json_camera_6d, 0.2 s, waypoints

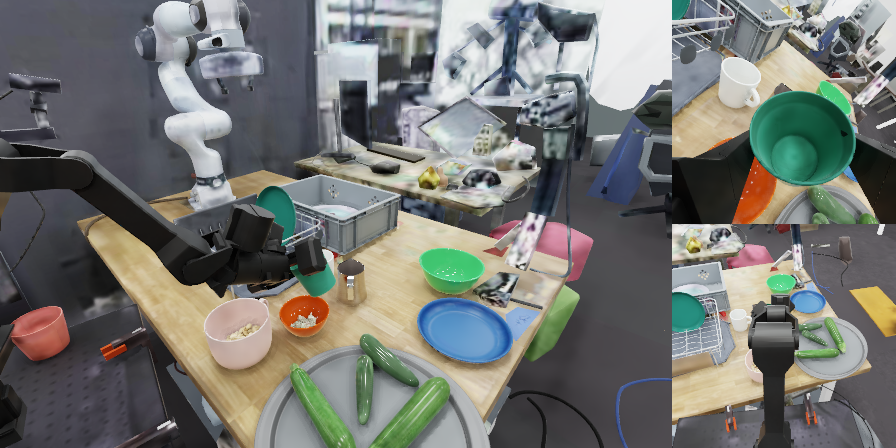R -57 88 673, 61 10 79, 77 -33 -55, 66. Camera 529, -4 -90 -43
{"arm": {"position": [-0.057, 0.088, 0.673], "rotation": [-0.210, -0.938, 0.277, 0.767, -0.334, -0.548], "gripper": 0.066}}

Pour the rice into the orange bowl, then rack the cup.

{"arm": {"position": [-0.063, 0.074, 0.675], "rotation": [0.112, -0.992, 0.050, 0.784, 0.058, -0.618], "gripper": 0.060}}
